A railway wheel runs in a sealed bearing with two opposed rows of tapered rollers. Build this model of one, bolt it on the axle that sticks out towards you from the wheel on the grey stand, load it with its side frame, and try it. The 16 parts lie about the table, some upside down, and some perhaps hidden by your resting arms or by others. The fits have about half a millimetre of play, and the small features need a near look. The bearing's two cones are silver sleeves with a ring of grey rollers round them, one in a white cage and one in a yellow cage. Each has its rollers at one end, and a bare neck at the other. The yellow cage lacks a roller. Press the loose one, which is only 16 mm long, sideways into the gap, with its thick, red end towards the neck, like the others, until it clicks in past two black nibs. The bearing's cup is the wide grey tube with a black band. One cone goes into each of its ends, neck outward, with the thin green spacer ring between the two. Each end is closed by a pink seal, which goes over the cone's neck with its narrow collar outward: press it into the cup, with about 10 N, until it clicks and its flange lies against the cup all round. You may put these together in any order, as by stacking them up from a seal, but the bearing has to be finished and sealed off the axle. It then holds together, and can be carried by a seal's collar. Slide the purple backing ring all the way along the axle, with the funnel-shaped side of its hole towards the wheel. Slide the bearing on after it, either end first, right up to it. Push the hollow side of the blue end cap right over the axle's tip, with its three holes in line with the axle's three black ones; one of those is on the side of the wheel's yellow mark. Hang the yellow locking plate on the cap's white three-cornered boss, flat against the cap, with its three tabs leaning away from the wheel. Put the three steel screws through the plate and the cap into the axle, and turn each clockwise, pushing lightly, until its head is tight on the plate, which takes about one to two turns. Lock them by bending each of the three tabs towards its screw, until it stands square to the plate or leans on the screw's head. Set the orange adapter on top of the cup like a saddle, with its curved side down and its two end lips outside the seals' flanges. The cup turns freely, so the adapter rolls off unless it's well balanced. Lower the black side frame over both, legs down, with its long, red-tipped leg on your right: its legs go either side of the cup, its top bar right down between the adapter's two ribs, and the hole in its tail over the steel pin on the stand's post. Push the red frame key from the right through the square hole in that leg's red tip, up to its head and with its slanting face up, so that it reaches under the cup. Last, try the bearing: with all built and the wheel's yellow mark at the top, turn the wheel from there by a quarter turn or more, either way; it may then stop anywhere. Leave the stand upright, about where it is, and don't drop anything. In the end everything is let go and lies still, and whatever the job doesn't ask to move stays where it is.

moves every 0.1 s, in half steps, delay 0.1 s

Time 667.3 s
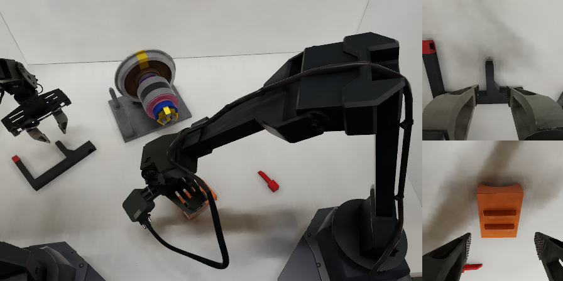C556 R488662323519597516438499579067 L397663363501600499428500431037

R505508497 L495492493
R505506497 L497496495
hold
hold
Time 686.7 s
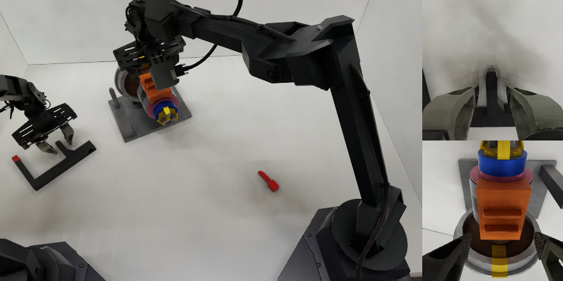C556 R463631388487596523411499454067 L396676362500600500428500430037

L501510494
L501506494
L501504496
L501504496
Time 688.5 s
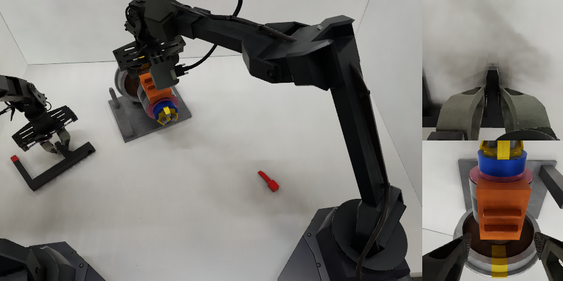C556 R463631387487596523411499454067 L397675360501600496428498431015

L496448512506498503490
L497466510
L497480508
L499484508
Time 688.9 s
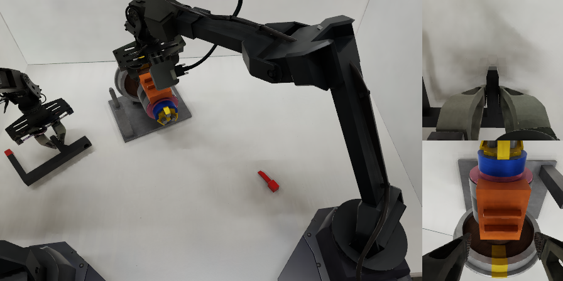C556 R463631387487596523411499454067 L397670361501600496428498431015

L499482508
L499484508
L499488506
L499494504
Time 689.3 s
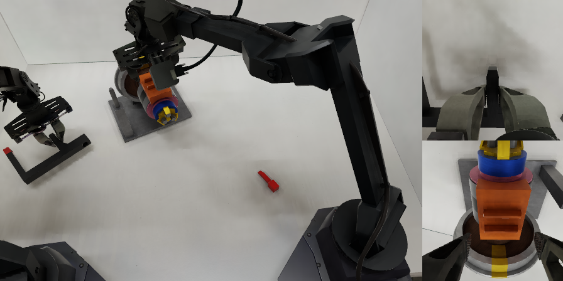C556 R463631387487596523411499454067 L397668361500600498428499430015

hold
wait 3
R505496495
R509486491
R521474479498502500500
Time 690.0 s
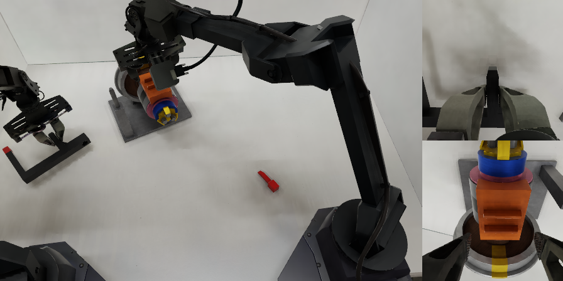C556 R463631387488596523411499454067 L396668362500600498428499430015

R531454470500504502500
R533452467495510507473
R533458469492518511473
R529472472486528514485
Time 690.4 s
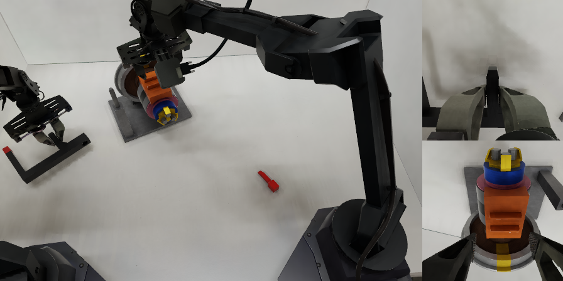C556 R468625383487597522410497457049 L396668362500600498428499430015

R525480480483534518500
R524484486481538519500
R524486487481540519500
R522484487479540521500
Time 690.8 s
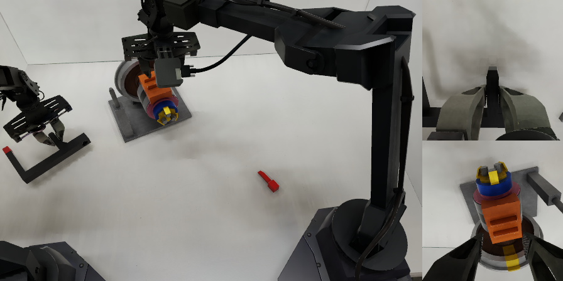C556 R470622378481597516404485477041 L396668362500600498428499430015

R521486485479538519500
R521486485479540519500
R521484485479540519500
R519484485477540519500
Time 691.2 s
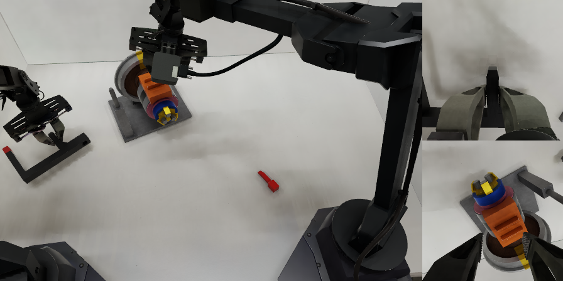C556 R473620376474596509404473502041 L396668362500600498428499430015

R518484487477538519500
R518486487477538517500
R518486487477540517500
R516484486475540516500
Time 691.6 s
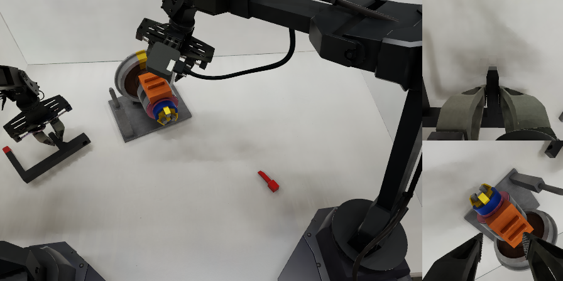C556 R475617373465594504411466530041 L396668362500600498428499430015

R515484484475540516500
R516482486475540516500
R516484486475540516500
R516484488473538518500
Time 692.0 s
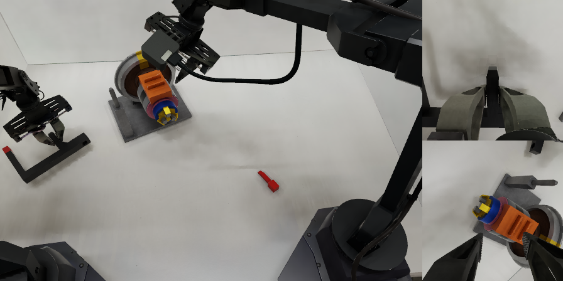C556 R477615370458591500422464551041 L396668362500600498428499430015

R514486490475536516500
R511490494482526511500
R509492495487520508500 L504494499
R509496495487518506500 L507490497502498498490
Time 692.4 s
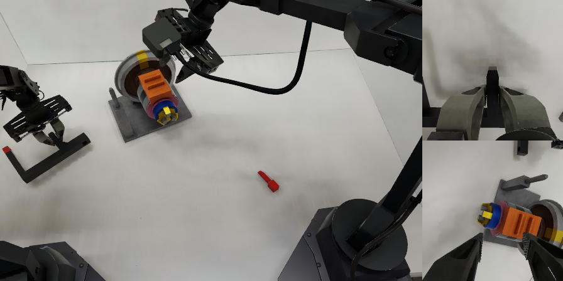C556 R478612368451587498435465568041 L396668362500600498428499430015

R507494495487518508500 L509488495
R509494497487520508500 L509492491
R509492497487520508500 L510492487498496500490
R508498499489514504500 L510498487
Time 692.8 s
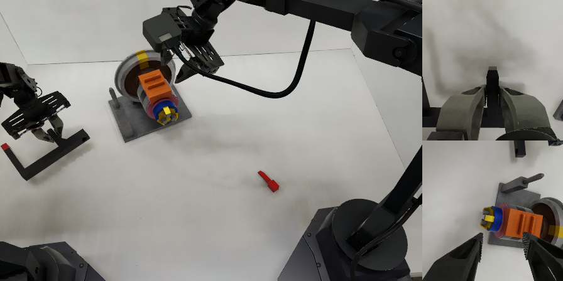C556 R479611367448585497443468575041 L397665363500600501429501429015

R506500501493508503500 L510504487
R506502501496504501500 L508506489
R504504501496504501500 L506506489
R504502501 L506506489
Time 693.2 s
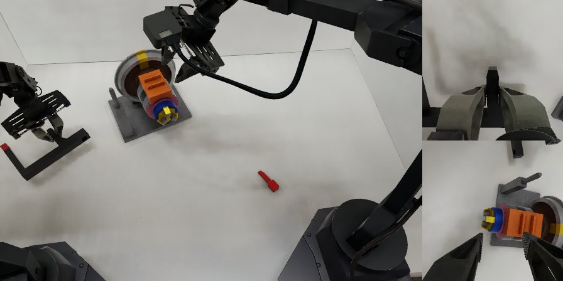C556 R479610367447585497445468578041 L397664362500600501430500428015

R506502501 L506506489
R504502501 L505504493
R504502503 L503504496
hold
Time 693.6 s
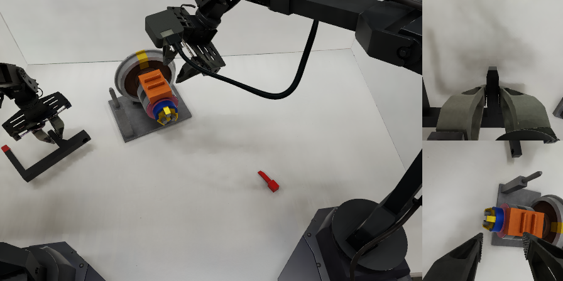C556 R480610367447585497447469579041 L398665361500600500430500429015

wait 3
R503494496493510505500 L515476492504494499490
R503490490485520508500 L529452482507486497490
R505488493485522508500 L530442486509486497490
R505488495485520508500 L535442483510486498490
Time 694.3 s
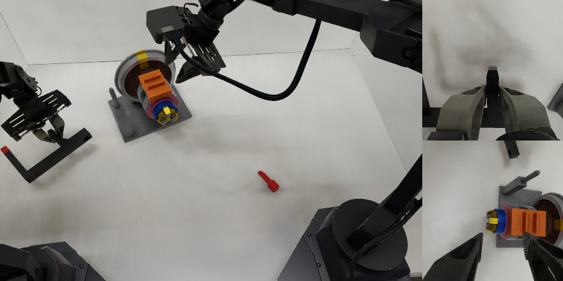C556 R480609366444583496454473584041 L401660359501600502434502425015

R505490495484520510500 L538440473510484498490
R507488495484520510500 L541436470511484496490
R505492497489514506500 L529456480507490497490
R505490495487516508500 L533458481509486495490
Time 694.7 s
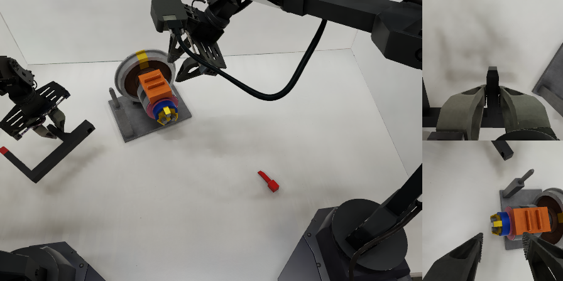C556 R481607365439579496467480592041 L408648355502600509442508419015

R503488494484520510500 L540454478511480494490
R505488497484522510500 L540454480511480494490
R507488495482524509500 L546454491511478492490
R507484493478526513500 L553452500514472488490
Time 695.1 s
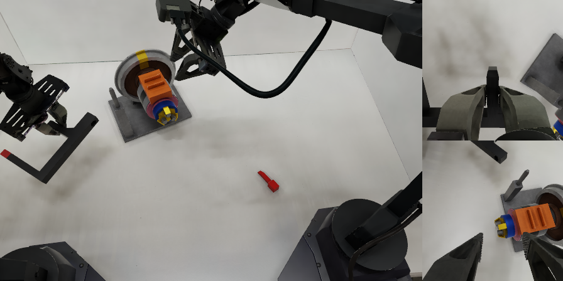C556 R482605364435576496479487597041 L414640352504599516452516414015

R505488495484520510500 L540466504511480492490
R505488497482520509500 L539466510512480490490
R505486495478524511500 L546460515512474486490
R505490497483518507500 L537470512510482487490
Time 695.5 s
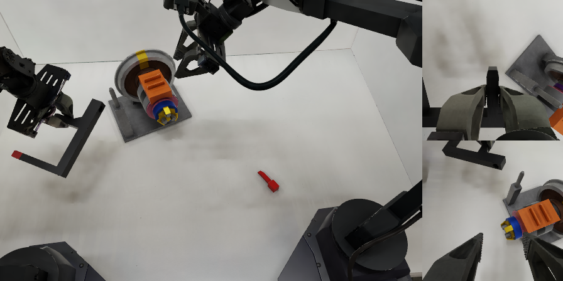C556 R483603363430572497494498600041 L421632353507597524468525409015

R506488499482520509500 L541466512510482485490
R505488495478524513500 L547460511511474481490
R506490499484518510500 L539470510508480487490
R506488499482518509500 L545466507508482485490
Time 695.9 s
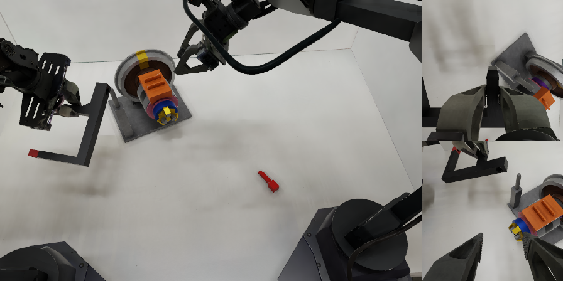C556 R485600362425566499509512599041 L430624354512593534485535407015

R507488497478522511500 L547458507509478479490
R504492499482518509500 L537466508509482483490
R506490499482518509500 L542466504507482481490
R508490499478522511500 L548458503508478477490
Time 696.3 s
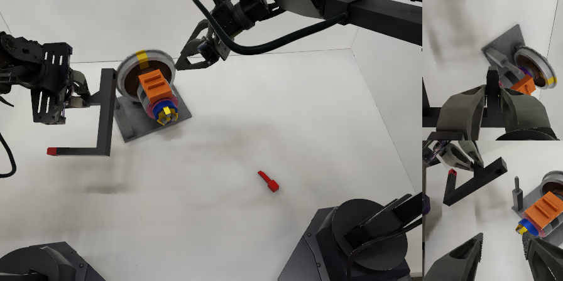C556 R486598361422562500518523596041 L436618355517590540500540408015

R506492501482518509500 L540466502507484483490
R506490499482518511500 L542466500505484481490
R506488499476522513500 L547460499506480475490
R506492501482518509500 L538468500505486479490
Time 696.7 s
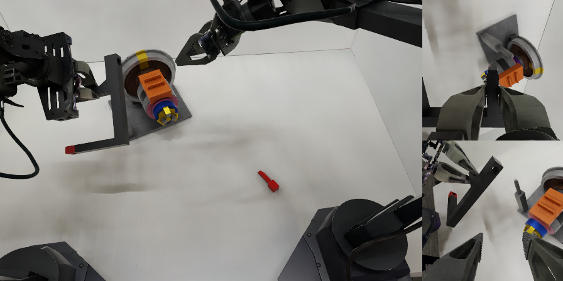C556 R487595360417556503530539587041 L445609354523585547519543412015

R508492501480518509500 L547476511504486476490
R508490499476522513500 L559480521501480470490
R510488502474524514500 L574488535501480468490
R510490502478520513500 L574496544501484470490
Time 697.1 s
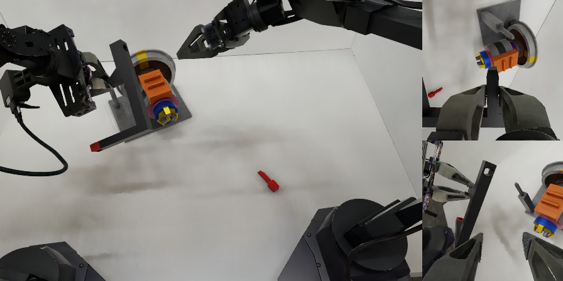C556 R489592360414551507538553576041 L455605355532580552536540416015

R508494503480516511500 L562500548502486476490
R506498503489510506500 L537500536502492486490
R503502505489508504500 L531502533500494488490
R504502503489508504500 L529502533500492488490
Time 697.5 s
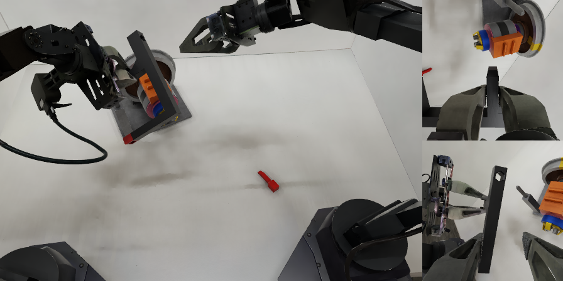C556 R490590360412547509540562568041 L462605359537576554545537419015

R503502505489508504500 L532504531500492488490
R504502503493508503500 L528504529500494490490
R503504505493506503500 L524504526499494492490
R501504504496504501500 L520502525501494492490
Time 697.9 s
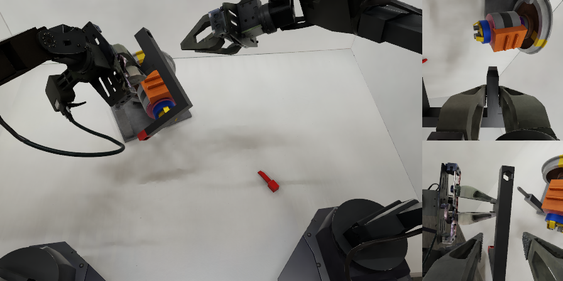C556 R491589360411545512542567562041 L467606362539573555551533421015

R501506504 L515502522501496494490
R502504502496502501500 L513504520501496494490
R502506502494504501500 L515504521499496494490
R501504504494504501500 L517502521499496494490
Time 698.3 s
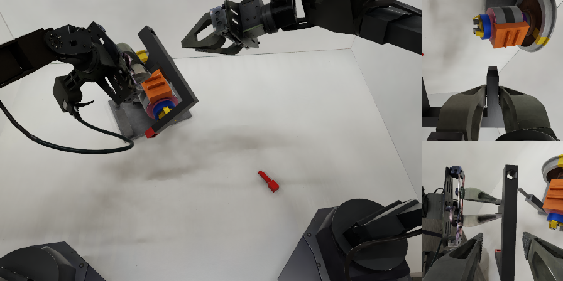C556 R491588360411544512542569559041 L468606363540572557553532422015

R501506504 L515504521
R499508504 L511500518
R499508504 L507500517
R499508504 L504500515
